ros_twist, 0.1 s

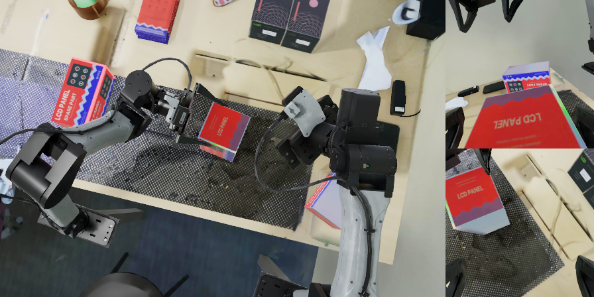R 375 -130 288, 27 52 -81, 90 -43 2, 97. L 342 34 198, -6 -100 0, -97 5 -22, 97. Camera 171 -45 1035, 14 5 -99, 33 -94 0

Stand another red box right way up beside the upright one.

right_twist: {linear: {x: 0.000, y: 0.000, z: 0.000}, angular: {x: 0.00, y: 0.00, z: 0.00}}
right_gripper: {position: 0.098}
left_twist: {linear: {x: 0.024, y: -0.007, z: -0.020}, angular: {x: 0.03, y: 0.51, z: -0.02}}
left_gripper: {position: 0.098}
